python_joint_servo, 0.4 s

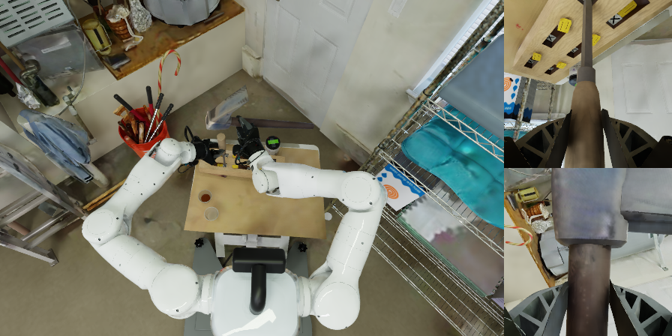R joints 26 -71 -41 -103 57 23 -49, 592 77 382, 89 46 5, 8 -25 96, 33. L joints 8 -30 1 -86 109 -23 31, 564 146 221, 47 -68 -57, 81 58 -2, 29. Camera -31 25 1220, 45 -1 -89, 3 -100 2
right.servo_j([0.449, -1.235, -0.709, -1.805, 0.999, 0.406, -0.861])
right.gripper.move(0.033)
left.servo_j([0.137, -0.520, 0.018, -1.493, 1.899, -0.399, 0.548])
left.gripper.move(0.029)

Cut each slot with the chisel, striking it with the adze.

right.servo_j([0.442, -1.241, -0.732, -1.793, 0.988, 0.410, -0.847])
right.gripper.move(0.000)
left.servo_j([0.141, -0.521, 0.025, -1.491, 1.901, -0.412, 0.543])
left.gripper.move(0.000)
